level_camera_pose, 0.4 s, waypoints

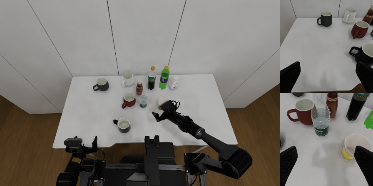R 146 824 398, -47 60 65, 81 0 59, 94. L -269 792 203, 1 51 86, 100 -2 0, 100. Camera 991, 2 85 53, 100 -2 0
R537706349453560565581500559094 L433698301501551586600498500100

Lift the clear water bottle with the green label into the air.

R523708364451560563579500562090
